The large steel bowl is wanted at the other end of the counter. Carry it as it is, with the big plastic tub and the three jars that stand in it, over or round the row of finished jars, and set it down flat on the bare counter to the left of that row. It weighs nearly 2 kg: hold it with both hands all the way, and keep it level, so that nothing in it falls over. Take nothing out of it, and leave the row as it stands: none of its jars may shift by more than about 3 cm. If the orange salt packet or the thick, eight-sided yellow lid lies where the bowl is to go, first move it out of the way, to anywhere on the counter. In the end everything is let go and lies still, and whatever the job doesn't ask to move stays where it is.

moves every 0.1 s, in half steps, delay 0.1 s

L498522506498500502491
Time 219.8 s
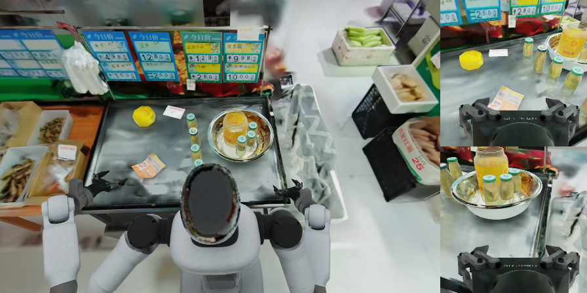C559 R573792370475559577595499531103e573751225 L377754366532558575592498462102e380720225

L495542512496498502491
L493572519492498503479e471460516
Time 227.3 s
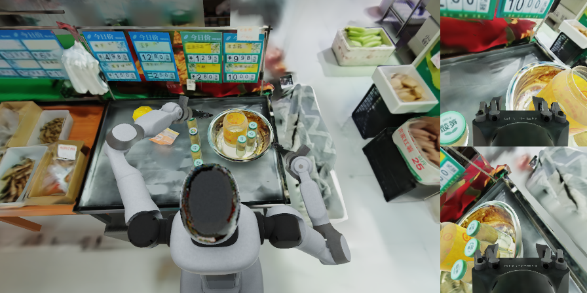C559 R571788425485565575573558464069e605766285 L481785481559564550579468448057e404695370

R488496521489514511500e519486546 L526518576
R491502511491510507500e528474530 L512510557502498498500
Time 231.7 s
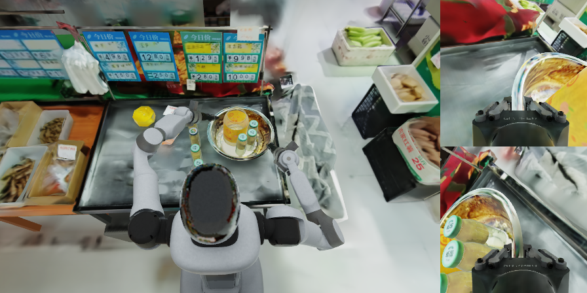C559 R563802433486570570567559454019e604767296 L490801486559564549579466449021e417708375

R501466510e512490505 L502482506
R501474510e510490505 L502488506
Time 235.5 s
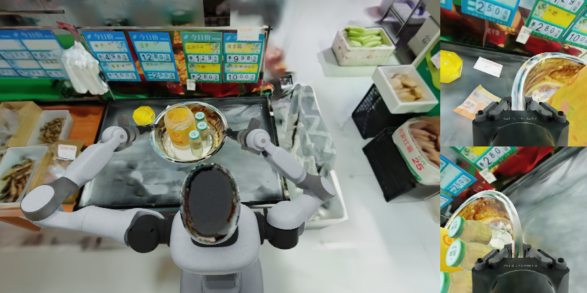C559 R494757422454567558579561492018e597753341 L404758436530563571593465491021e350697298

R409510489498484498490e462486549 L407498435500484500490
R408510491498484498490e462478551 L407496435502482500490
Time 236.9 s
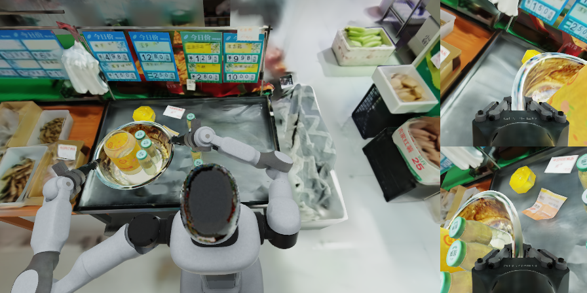C559 R425766413434567535575561525017e559747366 L337768389498562578589466529021e362705244

R470604494496496496490 L476594474e498490504
R484608493 L489598483
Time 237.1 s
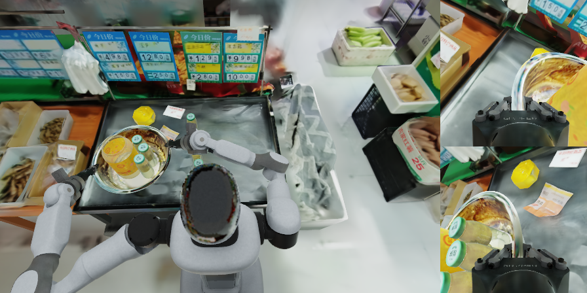C559 R421775412433567533575561527018e556749365 L334777386496562578589466531021e362705244

R498610498e505524482 L498598494
R502610498e507524483 L502598496
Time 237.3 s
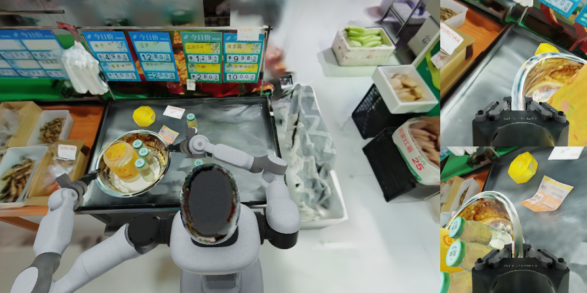C559 R420785412434567533575561527018e556752363 L333787386496562578589466531021e361705246

R504606498 L506594498e488524527
R502604496 L504592496e488524527
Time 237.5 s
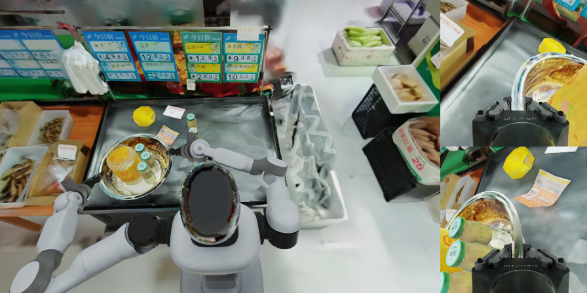C559 R420795412434567533575561527018e557754361 L333796386496563578589466531021e359707249

R504584498 L504572498
R502566498 L504554496
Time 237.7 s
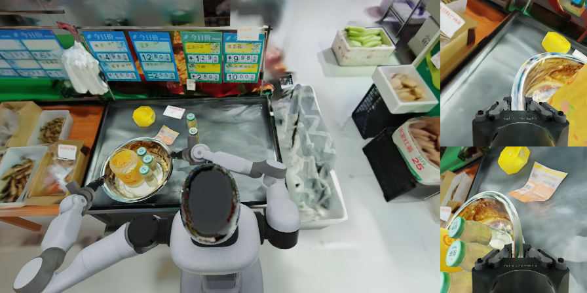C559 R420801412434567533575561527018e557756360 L333803386496563578589466532021e358709251

R502548500 L504536498
R502540498 L504528498
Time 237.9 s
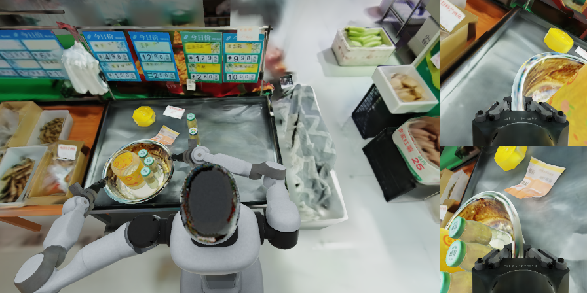C559 R420806412434567532575561527018e557757359 L333807386496563578589466532021e357709253

R502526498 L504514500
R502518498 L504506498
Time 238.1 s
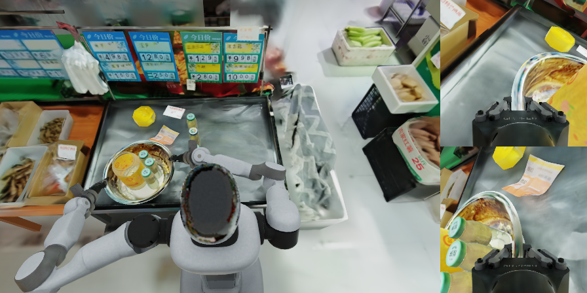C559 R420807412434567533575561526018e556758359 L333809386496562578589466531021e357709255

R504516496498500498531 L506506496500500498528
R504516496498500498531 L506506496500500498528
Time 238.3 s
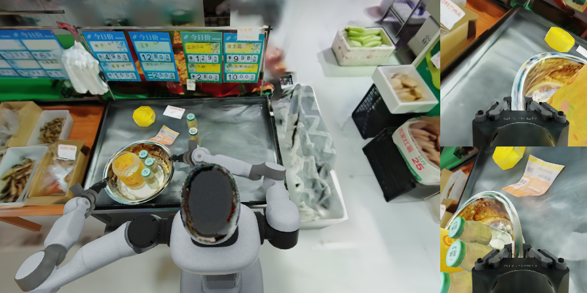C559 R420807413433567533575561526022e556758359 L333809386496562578589466531024e357709255

R504518496498500498525 L504506494498500498523
R507526492498500494508 L501512488496500500507
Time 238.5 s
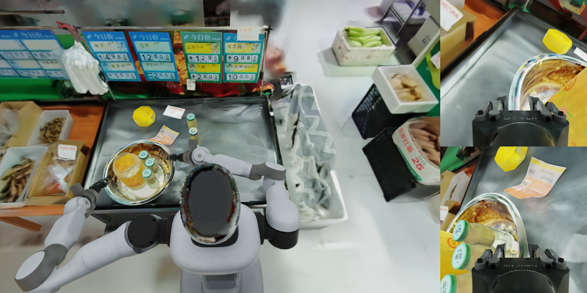C559 R419806413432566533574562527046e556758359 L334808387497561579589465530047e357709255

R508526495 L499510492
R504514496 L500508494
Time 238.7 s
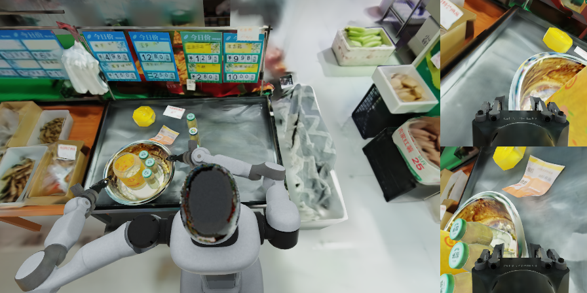C559 R420808412434567533575561527047e556758359 L334809386497562579589465531047e357709255

R504508498 L500506496
R504506498 L498502498
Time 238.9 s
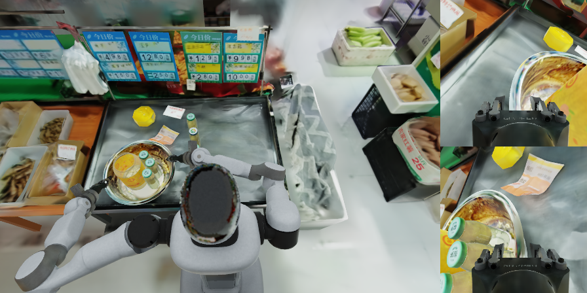C559 R420809412434568533575561526047e556758359 L334809386497562578589466531047e357709255

R502504500
hold
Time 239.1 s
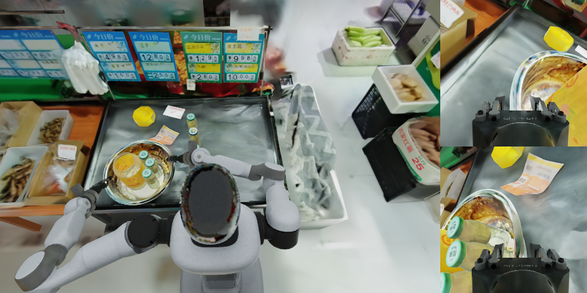C559 R420809412434568532575560526047e556758358 L334809386497562578589466531047e357709255

hold
hold
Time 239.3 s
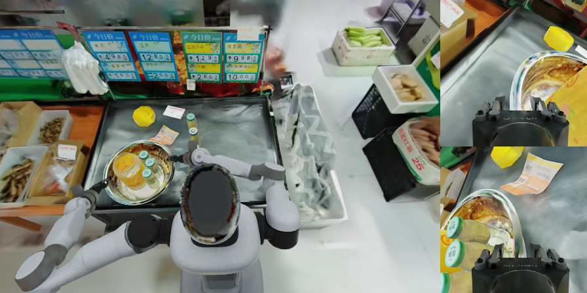C559 R420809412434568532575560526047e556758359 L334809386497562578589466531047e357709254

hold
R506478502 L496480498
R512458503 L490458495
R514424507500500502515 L486428497502498500515
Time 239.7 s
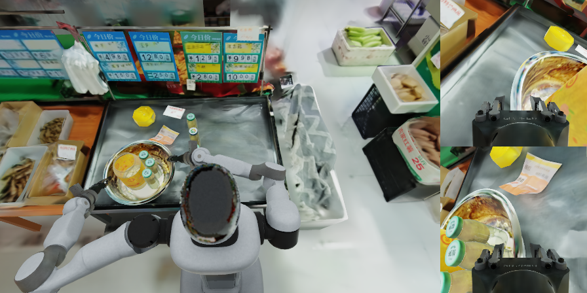C559 R421807412435569532576560526047e557757359 L333807385497563578589466531047e357709253

R516408507500500502515 L486410497502500500515
R511394509502500502538 L488400501502500500538
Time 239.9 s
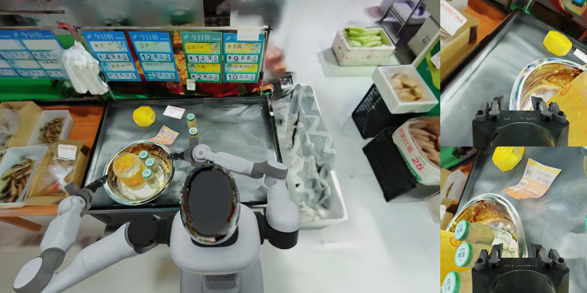C559 R424798413435569532576560525059e559754361 L331797384497563578589466532060e359708249

R510394507502498502531 L488398501502500500531
R504416504502498502531 L492422499502500500532
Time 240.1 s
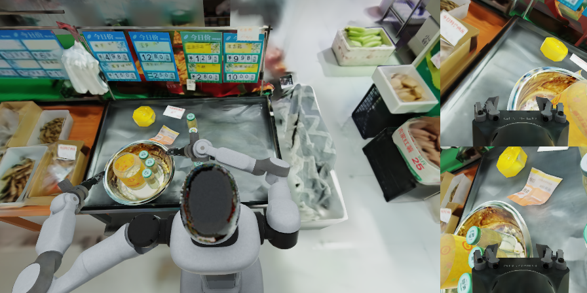C559 R425787413435569531576560526085e560751363 L330787384497563578588466531085e361707246

R504442506502500502516 L494446500502500500517
R502472500502500502509 L498476498500500500509
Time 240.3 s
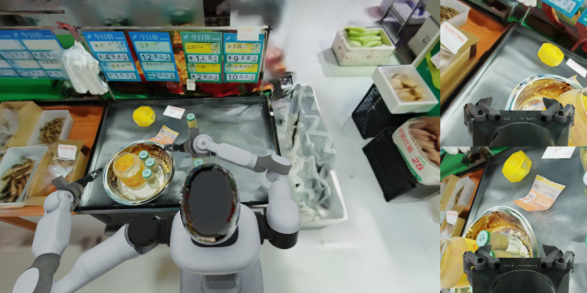C559 R425782414434568532575560526099e560750364 L329782384497563578589465531100e362707244

R500488500e506490506 L500490500
Re504490504
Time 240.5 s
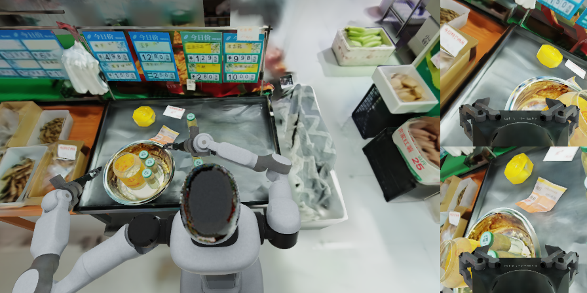C559 R425781414434568532575560526101e561749365 L329781384497562578589466531101e362707244

hold
hold
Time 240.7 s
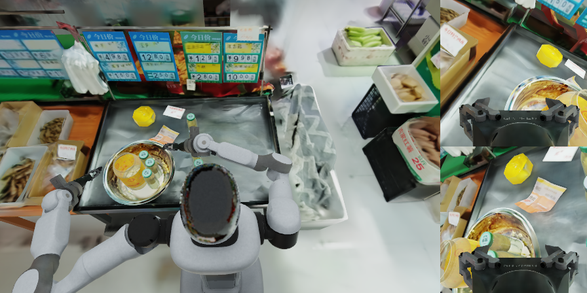C559 R425781414434568533575560526101e561748365 L329781384497562578589466531101e362707244

hold
hold
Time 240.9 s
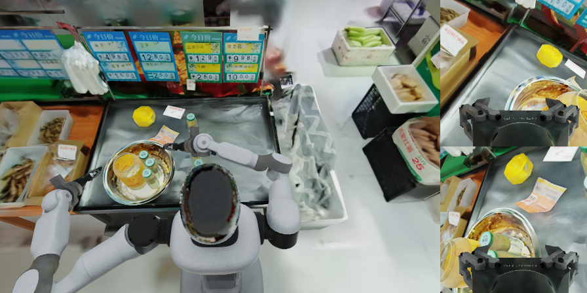C559 R425780414434568532575560527101e561748365 L329780384497562578589465531101e362707244

hold
hold
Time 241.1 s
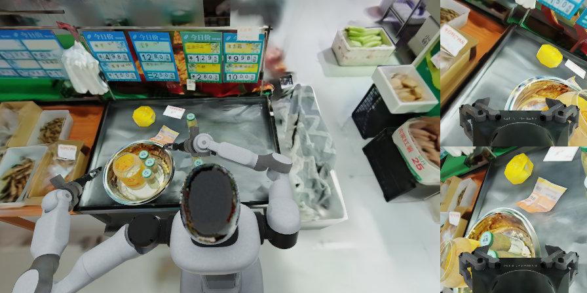C559 R425780414434568532575560526101e561748365 L329780384497562578589465531101e362707244

hold
hold
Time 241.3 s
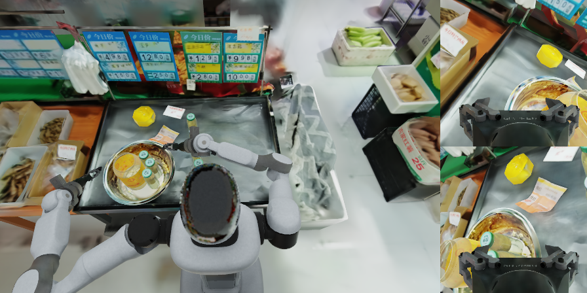C559 R425780414434568532575561526101e561748365 L329780384497562578589465531101e362707244

hold
hold
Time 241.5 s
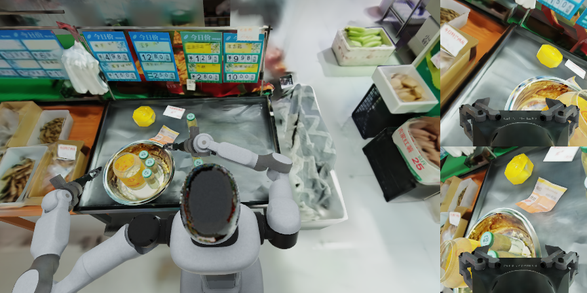C559 R425780414434568532575561526101e561748365 L329780384497562578589465531101e362707244

hold
hold
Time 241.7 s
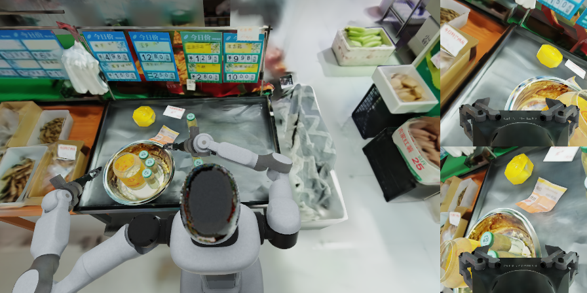C559 R425780414434568532575561526101e561748365 L329780384497562578589465531101e362707244

hold
hold
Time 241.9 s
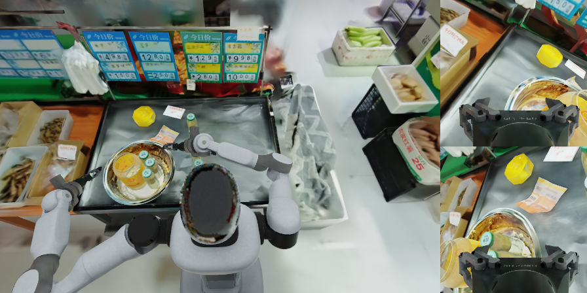C559 R425780414434568532575561526101e561748365 L329780384497562578589465531101e362707244

done
